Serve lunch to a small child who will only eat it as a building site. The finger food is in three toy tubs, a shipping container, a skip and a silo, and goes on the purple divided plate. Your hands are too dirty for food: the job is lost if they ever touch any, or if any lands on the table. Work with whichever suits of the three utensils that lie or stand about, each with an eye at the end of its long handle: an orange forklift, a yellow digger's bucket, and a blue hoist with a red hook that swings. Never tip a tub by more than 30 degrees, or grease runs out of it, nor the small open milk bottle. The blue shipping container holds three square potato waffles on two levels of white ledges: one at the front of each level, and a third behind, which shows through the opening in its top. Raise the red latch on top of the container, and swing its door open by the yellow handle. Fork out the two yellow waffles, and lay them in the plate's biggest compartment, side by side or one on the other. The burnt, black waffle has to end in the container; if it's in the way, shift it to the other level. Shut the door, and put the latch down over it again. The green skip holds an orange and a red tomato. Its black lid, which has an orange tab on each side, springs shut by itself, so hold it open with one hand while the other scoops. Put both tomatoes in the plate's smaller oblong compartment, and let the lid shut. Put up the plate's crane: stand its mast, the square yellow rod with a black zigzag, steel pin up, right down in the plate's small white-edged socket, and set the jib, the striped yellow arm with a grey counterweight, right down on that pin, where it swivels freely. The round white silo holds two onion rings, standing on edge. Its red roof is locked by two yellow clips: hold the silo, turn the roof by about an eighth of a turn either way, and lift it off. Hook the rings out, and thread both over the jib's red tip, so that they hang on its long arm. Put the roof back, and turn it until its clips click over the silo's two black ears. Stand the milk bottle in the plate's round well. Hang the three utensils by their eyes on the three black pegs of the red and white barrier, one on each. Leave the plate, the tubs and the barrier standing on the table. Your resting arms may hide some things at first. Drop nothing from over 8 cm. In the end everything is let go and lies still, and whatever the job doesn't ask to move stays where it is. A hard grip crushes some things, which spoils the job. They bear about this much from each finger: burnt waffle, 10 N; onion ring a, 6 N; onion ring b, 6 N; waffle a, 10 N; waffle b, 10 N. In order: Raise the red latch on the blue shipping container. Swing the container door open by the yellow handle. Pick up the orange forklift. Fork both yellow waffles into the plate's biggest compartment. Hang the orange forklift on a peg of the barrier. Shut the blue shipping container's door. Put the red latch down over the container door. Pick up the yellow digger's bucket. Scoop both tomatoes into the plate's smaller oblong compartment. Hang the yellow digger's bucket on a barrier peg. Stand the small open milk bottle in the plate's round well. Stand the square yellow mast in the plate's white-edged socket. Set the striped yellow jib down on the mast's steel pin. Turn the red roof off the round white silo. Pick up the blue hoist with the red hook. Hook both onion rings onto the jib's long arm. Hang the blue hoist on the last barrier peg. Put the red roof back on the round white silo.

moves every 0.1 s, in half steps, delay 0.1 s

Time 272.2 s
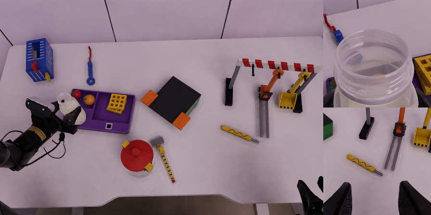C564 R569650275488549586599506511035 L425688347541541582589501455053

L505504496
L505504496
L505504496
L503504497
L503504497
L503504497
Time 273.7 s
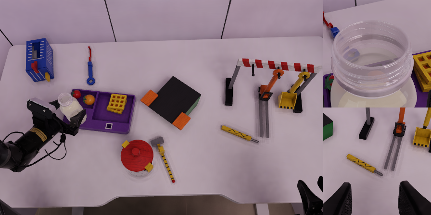C564 R569650275488549586599506511035 L426690346541542581589499455082

L477472462
L477470464
L479472470
L484478482
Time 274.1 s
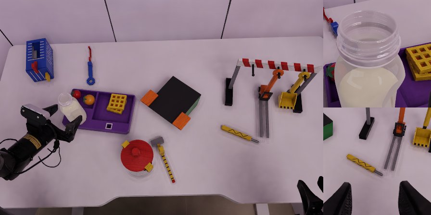C564 R569650275488549586599506511035 L423687339542542581589498455082

L487480485
L487480485
L487480485
L487480485
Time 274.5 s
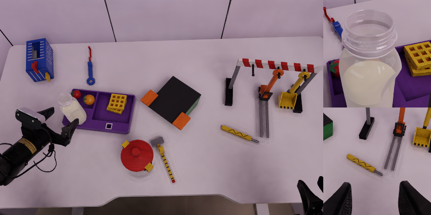C564 R569650275488549586599506511035 L422686337542542581589498455082

L487482488
L487482488
L489484491
L492486494
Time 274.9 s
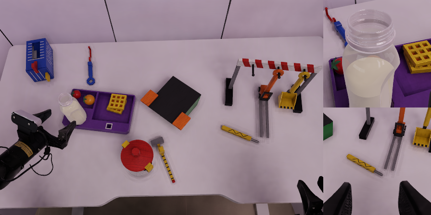C564 R569650275488549586599506511035 L421684335542541581589498454082

L493488498
L493490501
L493490501
L493488501
L493490501
L493490501
L493490501
L493490501
L493490501
L493490501
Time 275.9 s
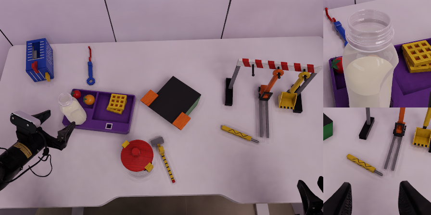C564 R569650275488549586599506511035 L420684334542541581589498455082

L496490501
L497494503
L498496501
hold
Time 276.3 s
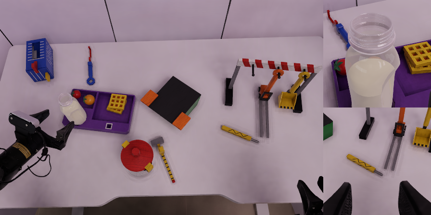C564 R569650275488549586599506511035 L420683334542541581589499455082

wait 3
R496510511492494497500
R492518521483488493500
R487528530474482488500
R483532536470480484500
R483536539469478482500
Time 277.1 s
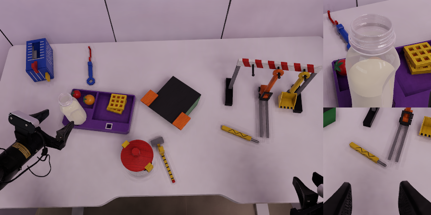C564 R568653278485562577598502518035 L420683334542541581589499455082

R482536540467476484500
R479534543468476485500
R477532544470474487500
R480534547471474485505
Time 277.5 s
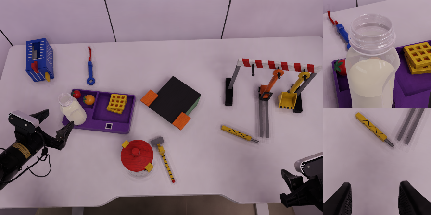C564 R565660284482579559595499530035 L420683334542541581589499455082

R481536548471474485505
R477538552473472487500
R474540555473470487500
R469544559475468487500
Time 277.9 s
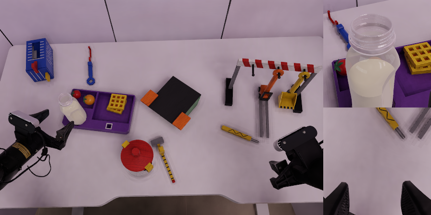C564 R563666292482590539590498544040 L420683334542541581589499455082

R469548562477466489500
R477534544486476493500
R476534545490476495500
R473538551490472495500
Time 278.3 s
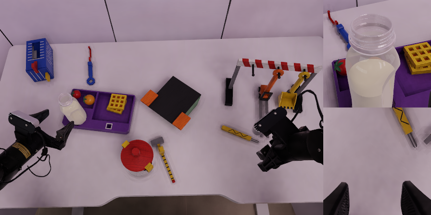C564 R559674300483595524582500557040 L420683334542541581589499455082

R474536549492474497500
R472540553493472495500
R471542558495470497500
R469544559497470497500
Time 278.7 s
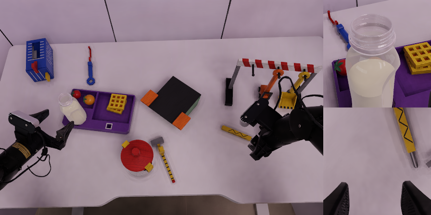C564 R556682311482597514571503571040 L420683334542541581589499455082

R468546560500470497500
R468544557502472499500
R471540552502474499500
R476532542503478500500
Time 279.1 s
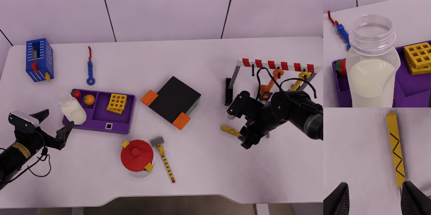C564 R553689319482598510560503580040 L420683334542541581589499455082

R479524534503482500500
R483518529503486500500
R484514524503488500500
R486512518503490500500
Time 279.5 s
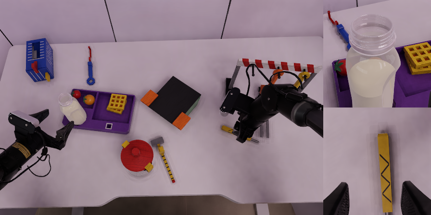C564 R551694325482598509553502585040 L420683334542541581589499455082

R486508515504490502500
R488508513504492502500
R488506513503492500500
R488506513503492500500
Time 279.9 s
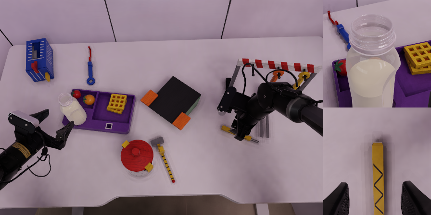C564 R550696327481598509550501587040 L420683334542541581589499455082

R488504511503494500500
R492502507
R493500504
R493498501
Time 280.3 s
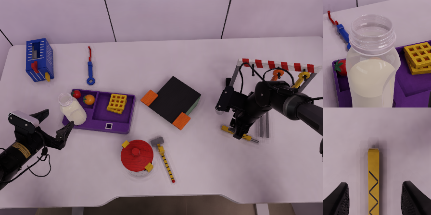C564 R549697328481598509548501587040 L420683334542541581589499455082

R493496501
R494496500
R496496501
R494496500
R494496500
R494496500
R496496501
R496496501
R496496501
R496496501
R496496501
R496496501
R497498500
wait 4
R496518501
R493536504
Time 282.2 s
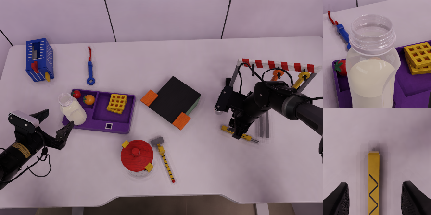C564 R548698329481598511548500588040 L420683334542541581589499455082

R494536502
R496542495
R496542493
R496542493
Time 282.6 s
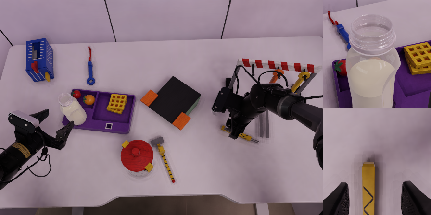C564 R547702330481597512548499588040 L420683334542541581589499455082

R498534491
R499528493
R499526493
R499528490
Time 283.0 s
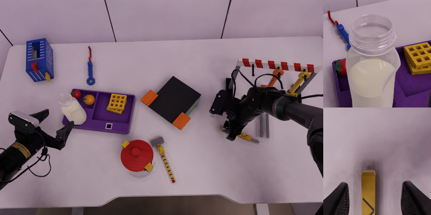C564 R546706331481597512548499588040 L420683334542541581589499455082

R499528490
R499528490
R501528492
R501522492
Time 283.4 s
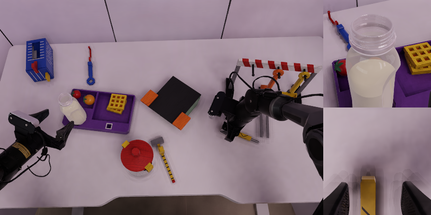C564 R545709331480597512548499588040 L420683334542541581589499455082

R502516490
R502512490
R502510490496500498461
R504510489496500498461
